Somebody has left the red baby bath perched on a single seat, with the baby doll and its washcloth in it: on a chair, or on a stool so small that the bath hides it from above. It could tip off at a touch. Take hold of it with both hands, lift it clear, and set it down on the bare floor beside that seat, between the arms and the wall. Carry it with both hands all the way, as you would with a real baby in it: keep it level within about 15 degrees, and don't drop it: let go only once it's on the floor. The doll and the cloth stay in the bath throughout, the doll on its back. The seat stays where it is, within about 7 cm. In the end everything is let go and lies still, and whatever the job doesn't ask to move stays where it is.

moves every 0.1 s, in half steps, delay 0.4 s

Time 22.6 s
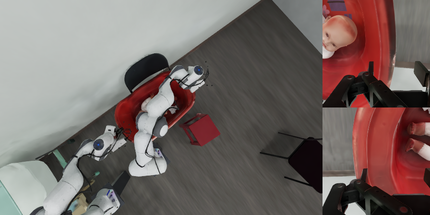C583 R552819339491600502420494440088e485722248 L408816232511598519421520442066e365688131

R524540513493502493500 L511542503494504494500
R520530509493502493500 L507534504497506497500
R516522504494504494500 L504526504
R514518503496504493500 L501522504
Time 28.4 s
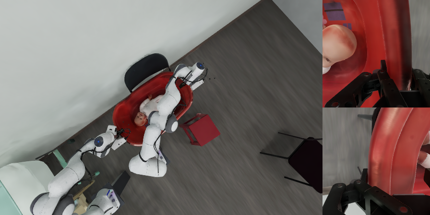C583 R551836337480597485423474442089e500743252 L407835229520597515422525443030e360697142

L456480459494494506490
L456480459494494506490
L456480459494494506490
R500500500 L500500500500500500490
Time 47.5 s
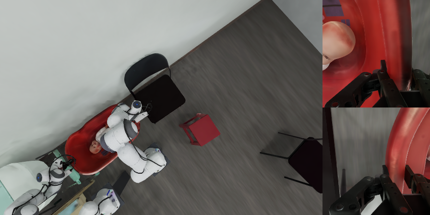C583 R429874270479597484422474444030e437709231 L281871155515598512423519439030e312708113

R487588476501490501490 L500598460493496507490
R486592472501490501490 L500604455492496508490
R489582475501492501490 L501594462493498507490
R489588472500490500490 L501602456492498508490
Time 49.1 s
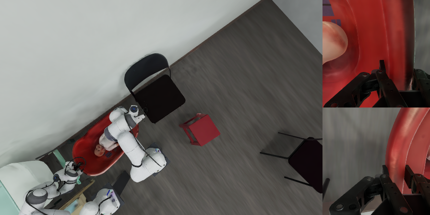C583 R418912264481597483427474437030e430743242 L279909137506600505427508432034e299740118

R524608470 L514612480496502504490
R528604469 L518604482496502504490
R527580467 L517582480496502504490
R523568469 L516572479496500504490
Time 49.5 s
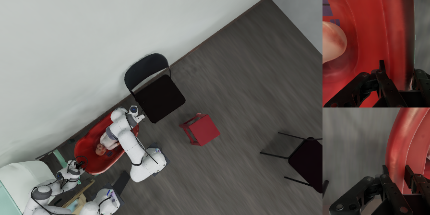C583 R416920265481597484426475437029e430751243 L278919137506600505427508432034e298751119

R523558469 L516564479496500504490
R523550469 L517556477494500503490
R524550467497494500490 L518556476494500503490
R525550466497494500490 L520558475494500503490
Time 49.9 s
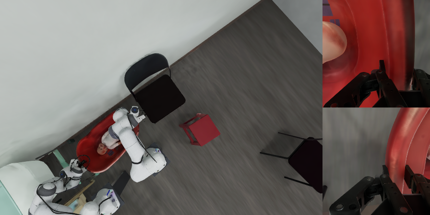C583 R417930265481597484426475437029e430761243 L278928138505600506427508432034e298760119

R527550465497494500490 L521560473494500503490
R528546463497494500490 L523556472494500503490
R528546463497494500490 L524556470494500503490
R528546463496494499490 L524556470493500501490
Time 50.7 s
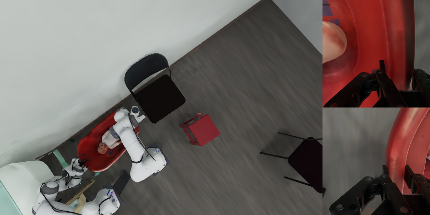C583 R416936265480597485426475437029e430767243 L277934138504600506427507432034e299766119

R530530462496494499490 L525542469493500501490
R530530462496494499490 L525542469493500501490
R527526465496494499490 L524538470493500501490
R518520473 L516530479
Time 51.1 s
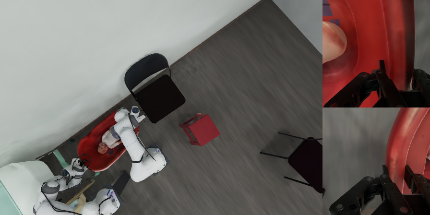C583 R416937266480597485426475437029e431769242 L277935139504600506427507432034e299768119

R507510487 L507520490
R500506497 L503516494
R497504500 L503514494
R497504500 L504514496
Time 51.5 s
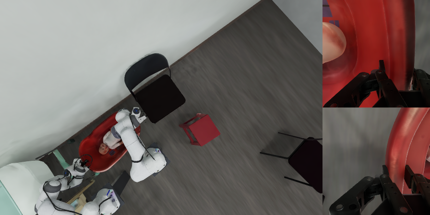C583 R419939262481597483427474436030e431771243 L280938136505600504427506432035e300770120

R497504500 L504514496
R497504500 L503514494
R497504500 L503514497
R497504500 L503514497
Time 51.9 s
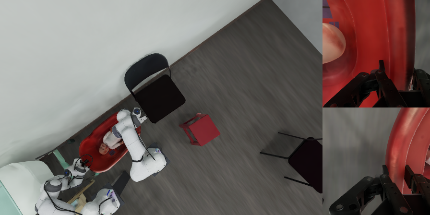C583 R420940261481597482428474436030e433771243 L280938135504600503427505432035e300770121

R497504500 L503514497
R497504500 L501514496
R497504500 L501514496
R497502500501500499540 L503512497501502501535
R497502500500500500540 L501510499501502501535
R497502500500500500540 L501508499501502501535
R500502500501504499532 L507506499500502500529
R508502497500506497520 L520506500500502497516
R511502497500506497508 L527504501
R511492494 L531494500500504494500
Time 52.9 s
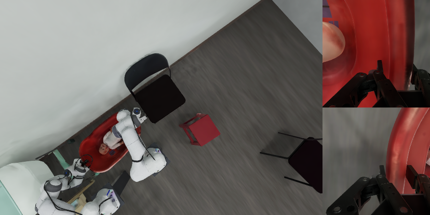C583 R419940261480596483430474434051e433771243 L278938135502600503427504431054e300770121

R508480494 L533484496500504494500
R508460494 L535468493500502492500
R510442490 L540450489500502492500
R507418484 L547426487499502490500
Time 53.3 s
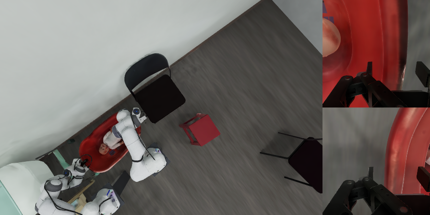C583 R419940261481597483429474434071e433771243 L276937136500600503427503431070e300770121

R503396480 L552408487499502490500
R496374476 L559388492500504489500
R493358473 L564374496500504489500
R489348469 L568364503500504489500
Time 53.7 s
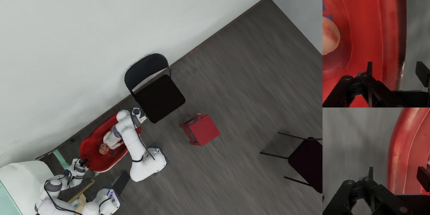C583 R421939261482597484429476434071e433768244 L275935136499600504427502431070e300767122

R487344467 L572358507499504487500
R489352466 L572364510499504487500
R493360465 L572374507499504487500
R499384467 L569396501499502487500
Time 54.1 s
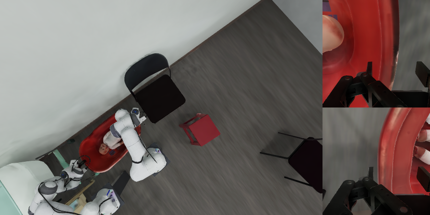C583 R419926260482597484428476435071e433757245 L276922136498600504427501431070e300755122

R501404470497504500500 L564418496499502487500
R504432476496506499500 L558446490499502487500
R504452479496506499500 L554466489499502487500
R503466480496506499500 L550480490499504487500
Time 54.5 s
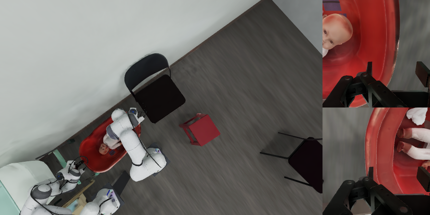C583 R416911258481597484429475434071e433743244 L279907139498600504427501432070e301741124

R503474480496506499500 L547486493499504487500
R503476483497506500500 L544486493499504487500
R501476484497506500500 L542486494497504489500
R499476487 L535486496499502490500
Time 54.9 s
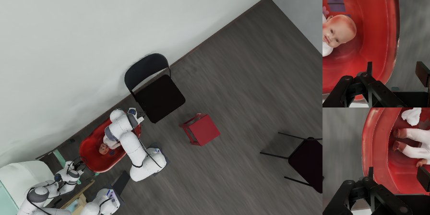C583 R416904257481597484430475433071e434735243 L281900139498600504427502431070e303734124

R496478493 L523486497500502494500
R496484496 L510488496
R499492499 L501494496
L497500497
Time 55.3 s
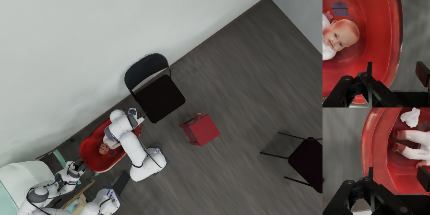C583 R417903255482597483429475434071e434734242 L284900138501600503427503432070e303733124

R503506503 L496504499
R503508503 L497506500
R503508503 L497506500
R501508504 L497506503
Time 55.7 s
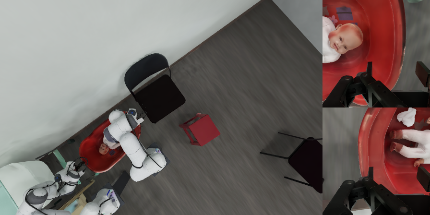C583 R416900254481597483428474436071e434731241 L287898138503600503427505432070e304730123

R500508503 L497506503
R500508503 L497506503
R500508503 L499506501
R500508503 L499506501
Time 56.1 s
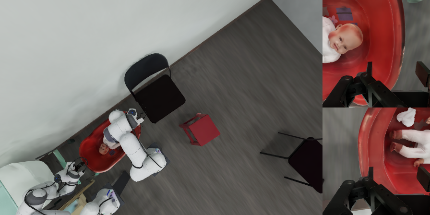C583 R416900254481597483427474436071e434731241 L286898138504600503427505432070e304730122

R500508503 L499506501
R499508501 L499506501
R499508501 L499506501
R497506503 L499506501
R499504504 L499506501
L499506501
L499506501
L499504501
L497504500
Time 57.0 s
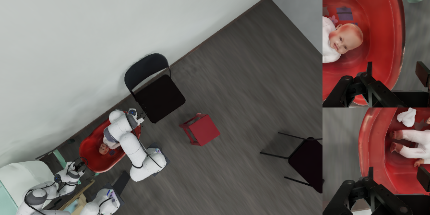C583 R416901255481597483427474436071e434732241 L287898138504600503427505432070e304730122

L497502500
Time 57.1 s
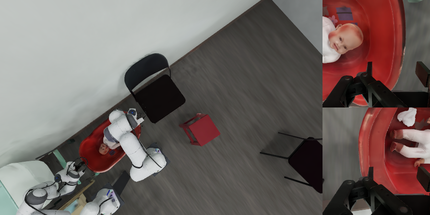C583 R416901255481597483428474436071e433732242 L286899138504600503427505432070e304731122

done
